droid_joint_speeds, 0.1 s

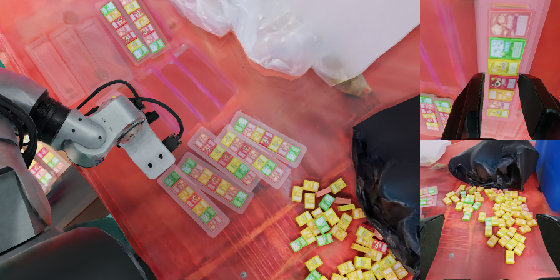R joints 46 -16 12 -47 4 1 6, 166 -139 171, 93 18 -32, 19 -98 2, 82. L joints -14 68 -43 -37 31 68 -64, 148 238 52, 3 14 -99, -98 -17 -6, 29. Camera 165 7 933, 10 17 -98, 87 -50 0

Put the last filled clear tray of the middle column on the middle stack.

[0.00, 0.00, 0.00, 0.00, 0.00, 0.00, 0.00, 0.00, -0.02, 0.00, -0.02, 0.00, 0.01, 0.01, 0.00, 0.52]
